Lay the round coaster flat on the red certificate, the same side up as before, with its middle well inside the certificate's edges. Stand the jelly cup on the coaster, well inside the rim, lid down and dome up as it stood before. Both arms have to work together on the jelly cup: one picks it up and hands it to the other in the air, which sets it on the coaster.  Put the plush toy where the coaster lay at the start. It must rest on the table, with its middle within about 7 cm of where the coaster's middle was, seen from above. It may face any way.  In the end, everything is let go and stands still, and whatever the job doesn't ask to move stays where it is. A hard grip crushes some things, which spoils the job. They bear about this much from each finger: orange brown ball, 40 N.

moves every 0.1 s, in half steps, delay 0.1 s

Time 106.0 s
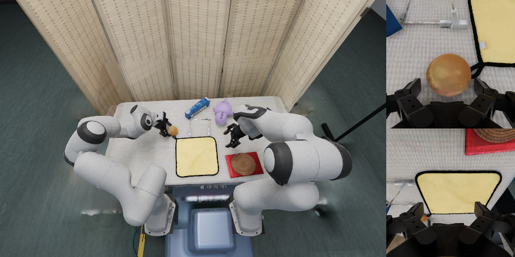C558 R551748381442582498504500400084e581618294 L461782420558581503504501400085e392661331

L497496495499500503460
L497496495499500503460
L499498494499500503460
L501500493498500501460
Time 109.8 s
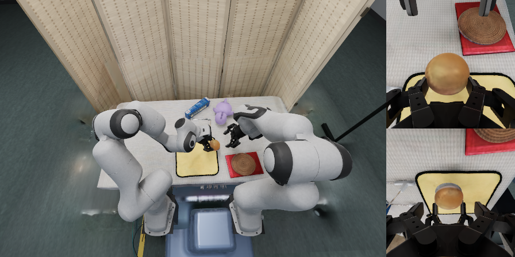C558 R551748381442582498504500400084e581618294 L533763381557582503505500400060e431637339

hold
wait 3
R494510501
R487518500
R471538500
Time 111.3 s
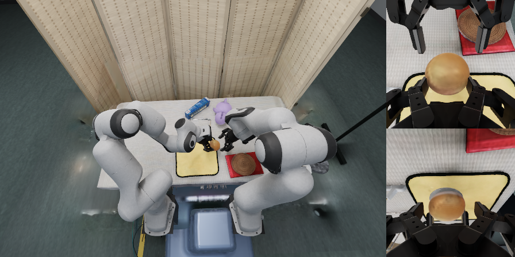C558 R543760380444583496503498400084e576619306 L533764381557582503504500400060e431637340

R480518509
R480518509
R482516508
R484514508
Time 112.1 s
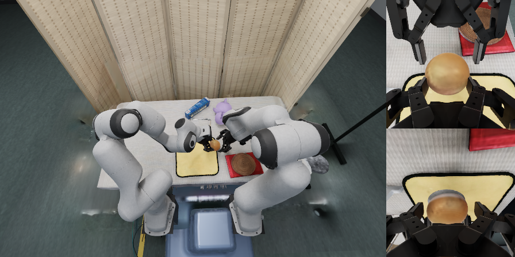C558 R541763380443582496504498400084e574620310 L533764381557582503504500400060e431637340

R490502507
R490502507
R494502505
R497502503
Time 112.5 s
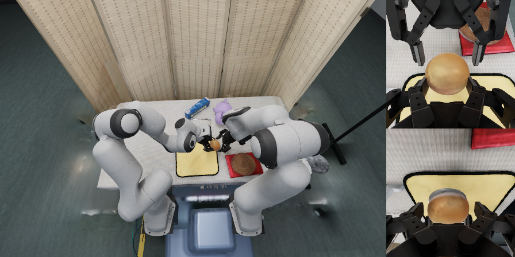C558 R540763381443582497504500400084e574620310 L533764381557582503504500400060e431637340

hold
hold
hold
hold
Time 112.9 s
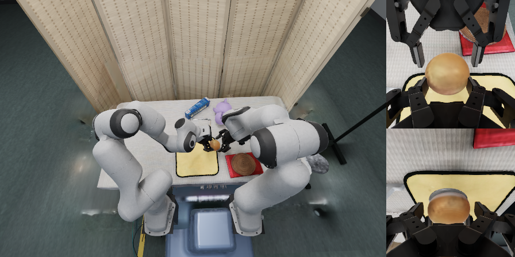C558 R540763381443582498504500400084e574620311 L533764381557582503504500400060e431637340

hold
hold
hold
hold
R499500498500500500460
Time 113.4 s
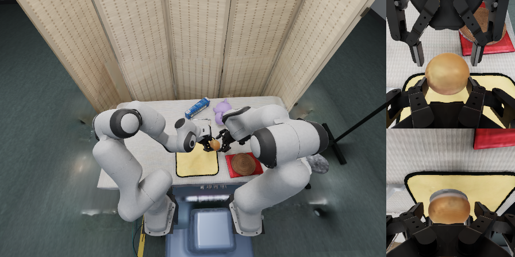C558 R540763381443582498504500400084e574620311 L533764381557582503504500400060e431638340

R499498498500500500460
R499500498500502500460
R499500498500502500460
R500500500500500500460 L503498497
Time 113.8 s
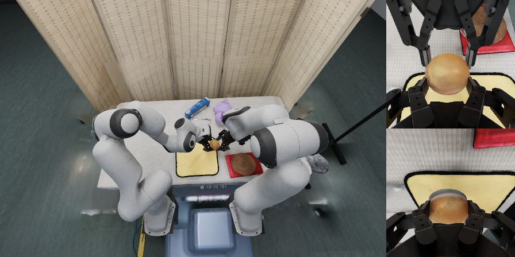C558 R540763381442582498504500400059e574620311 L533764381557582503505501400060e430638340

R500500500500500500460 L503498497
R500500500500500500460 L503498497
L503498497
L503498497
L503498497
L503498497
L503498497
L503498497
L503498497
L503498497
L503498497
L503498497
L503498497500502500525
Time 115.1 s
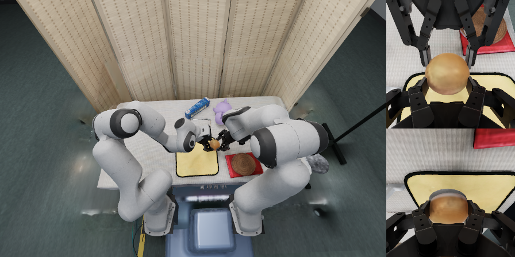C558 R540763381442582498504500400059e574620311 L533764381557582503505501400060e430638340

L502498495500502500525
L503498497500502500525
L501500497500502500521
R519500498 L479496503498498501509
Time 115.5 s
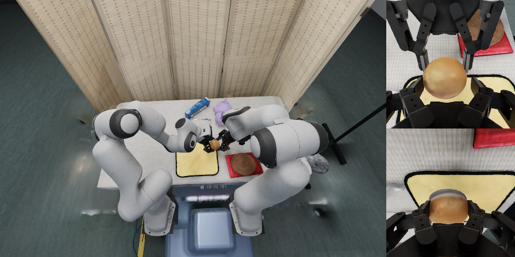C558 R540763381442582498504500400059e574620311 L535763380558582502503501400080e430637339

R537500498 L459490508
R563504484 L440472508
R585508470 L426458506
R599510452 L416450504
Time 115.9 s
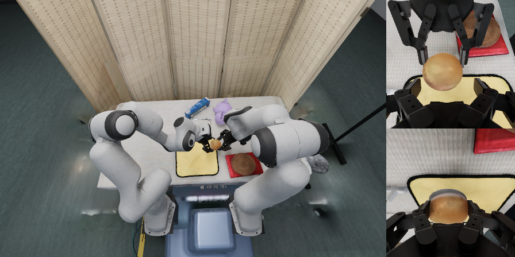C558 R543764381443582499503501400059e575620311 L532759380559581501503499400085e426636336

R578506453 L427466503504500505500
R571500448 L424470502505500506500
R568498442 L423470500503500507500
R574496437 L419462500503502507500
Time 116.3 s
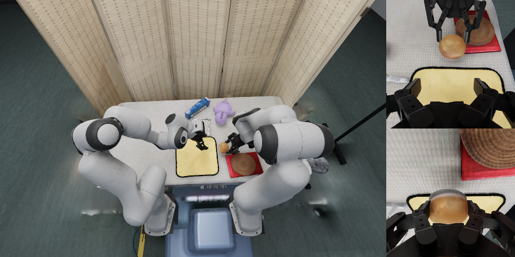C558 R556767377444583499502500400059e578620311 L523751380559580501505498400085e417633324

R564492444 L428468502503502505500
R565490441 L428468502
R567488440 L434466500
R574490435 L437458498
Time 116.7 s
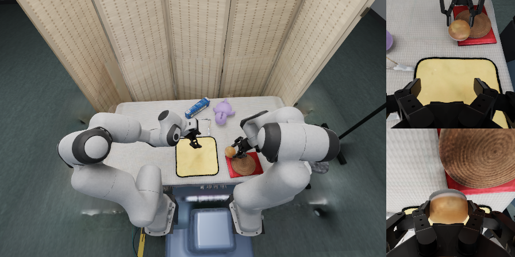C558 R568770370444583498503500400059e581620310 L511746380556583501504499400085e411631310

R560488444 L450460497
R562492443 L462464498502498495500
R556492445 L472472497502498495500
R555494448 L480478496502500495500
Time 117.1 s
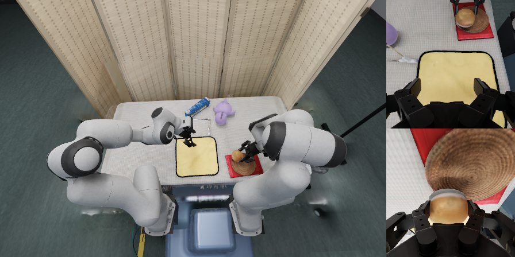C558 R577771364444583498503500400059e584620308 L505741380555583502504500400085e408632302

R548494451 L485484496
R531492462 L489488496
R521498468 L492492497
R515504471 L495494498
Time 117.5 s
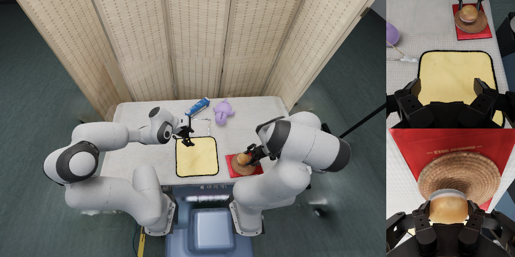C558 R585772359444583500502501400059e586620308 L503740380556583502504500400085e406632298

R513508472 L495494498
R515512471 L497494499
R512510474 L496494500
R508514479 L497494499
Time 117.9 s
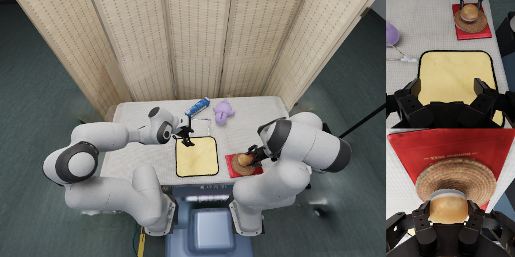C558 R587773358444583500503502400059e587620308 L503739380556583502503500400085e405633298

R505516482 L497496499
R502518486
R504518489
R504518494
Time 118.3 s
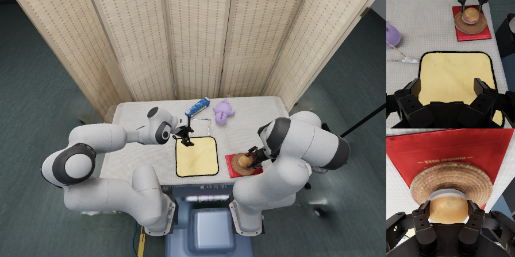C558 R587775356443582499504501400059e587621311 L502738380557582502504500400085e403634297

R505512497
R506508499
R504506500
R503504501
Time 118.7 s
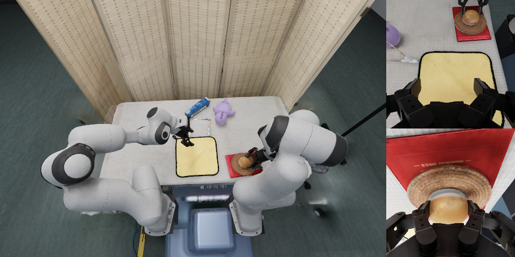C558 R587776356443582498504501400059e587621313 L502739379557582502504500400085e403634297

hold
hold
hold
hold
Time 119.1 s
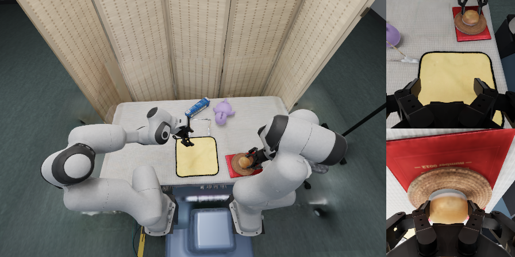C558 R588777356443582498504500400059e587621313 L502739379557582502504500400085e403634297

hold
hold
hold
L499502503
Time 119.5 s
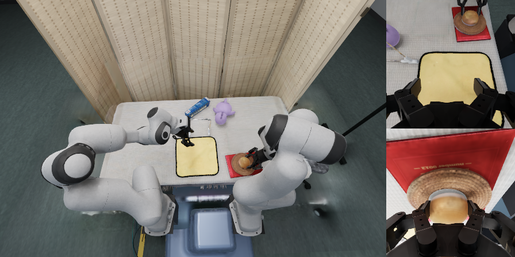C558 R588777356443582498504500400059e587622314 L503739379557582502504500400085e403634297

L497502503
L497502503
R500498500500500500526 L499502503
R500498500500500500526
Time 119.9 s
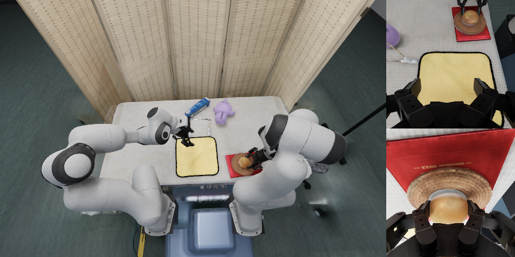C558 R588777356442582498504500400059e587622314 L502739379558582502504500400085e403634297

R500498500500502500526
R500498500500502500518
R506480499500502500506
R511464499
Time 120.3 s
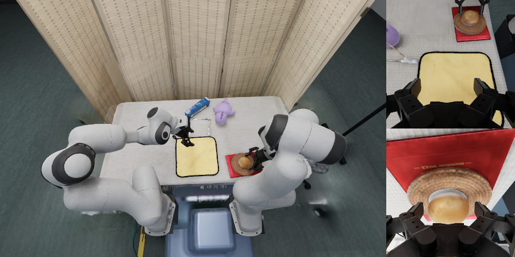C558 R588777356442582498504500400085e587621313 L503739379558582502504500400085e403634297

R516424517503494497500
R519388535504488494500 L499502503
R495390579511476486500
R468406616518464481500
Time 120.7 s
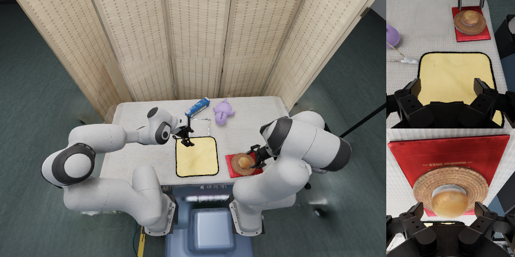C558 R590770358443582495510500400085e587620308 L503739379557582502504500400085e403634297

R444434636520454476500
R429462641515446471500
R428478645512444468500
R438490648513444465500
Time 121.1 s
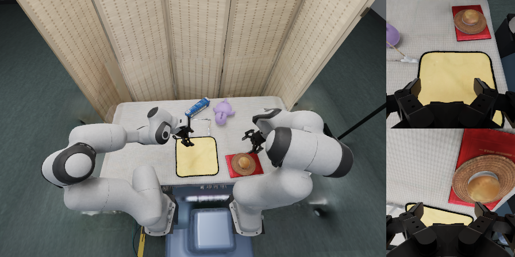C558 R583757378452587494532511406085e584619303 L502739379557582502504500400085e403634297

R447498652515444465500
R451500657515446465500
R450500660515446466500
R448496665517446466500
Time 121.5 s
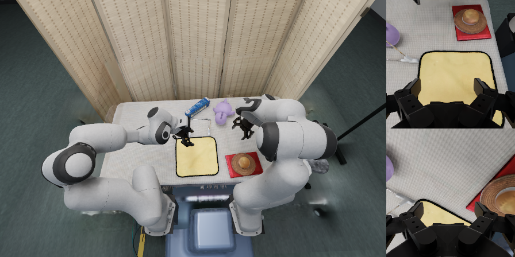C558 R572754399467594489560512421085e579621313 L502739380557582502504500400085e404634298

R447494668520446467500
R446492668521446468500
R444490669521446468500
R444488669521444468500
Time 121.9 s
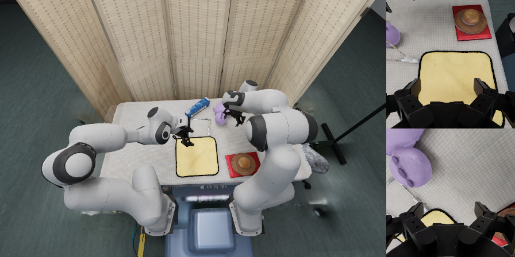C558 R562752424485599492583508444085e573627328 L502739380557582502504500400085e404634298

R450506653520448471500
R456522635517454475500
R475536589511470482500
R490540555508482488500
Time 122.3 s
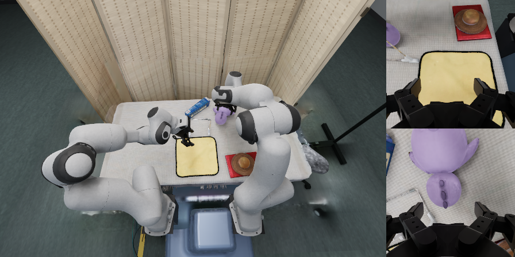C558 R555754442496600497594502465085e568633338 L502739380557582502504500400085e404634298

R500526533507490490500
R504508522507494492500
R504492518508496494500
R502486519508496494500
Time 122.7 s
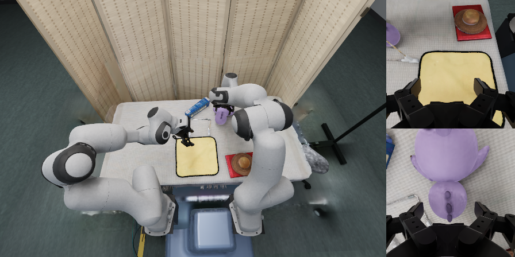C558 R554759444498600496595501467085e566637343 L502739380557582502504500400085e404634298

R503486516508496494500
R503486516506496495500
R501490511506498495500
R501492506
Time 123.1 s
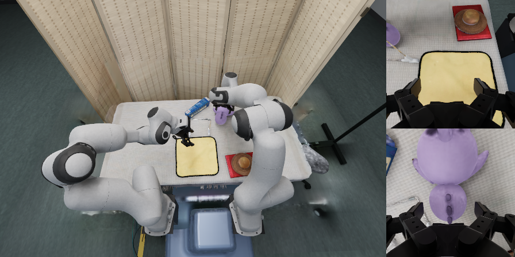C558 R555758446499600499595501469085e566637343 L502739380557582502504500400085e404634298

R498494501
R498496496
R500498496
R500498496
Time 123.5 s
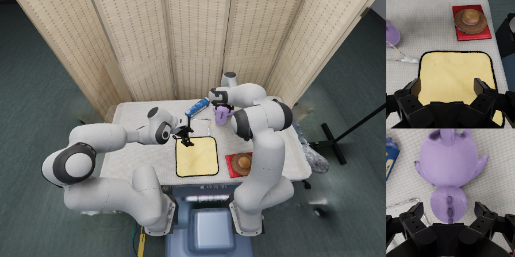C558 R554757447500600500595500470085e566637343 L502739380557582502504500400085e404634298

R502498495
R502498495
R500498496
R500498496
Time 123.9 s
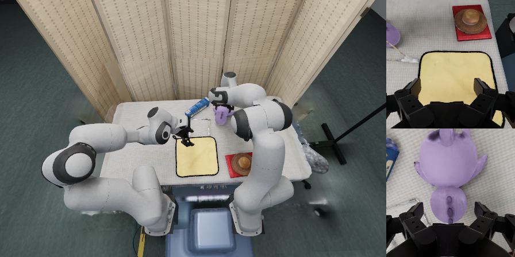C558 R555757447500600500595500469085e566637343 L502739380557582502504500400085e404634298

R499500494
R499500494
R500500496
hold
